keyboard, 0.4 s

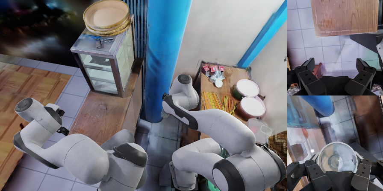R 184 934 530, -6 99 12, 86 11 -49, 62. L -477 872 313, -2 100 2, 95 2 -30, 85. Camera 1207, 0 84 54, 100 0 0

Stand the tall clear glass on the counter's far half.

R> a114 f5 w24 i4 q20 l1 x40
